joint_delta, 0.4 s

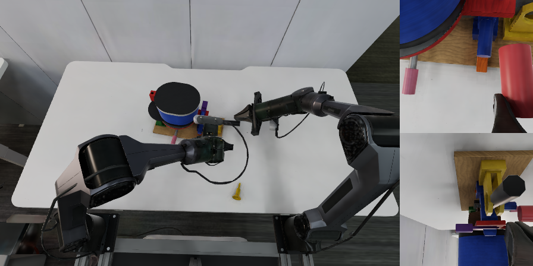R joints -1 110 -61 61 54 57, 362 -149 136, 14 73 -67, -98 19 0, 0. L joints -63 121 -76 39 44 -85, 278 -33 93, 46 3 -89, -6 -100 -6, 28. Camera -12 3 765, 44 -2 -90, 0 -100 2

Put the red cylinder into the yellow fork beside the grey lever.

L507536469528471523472
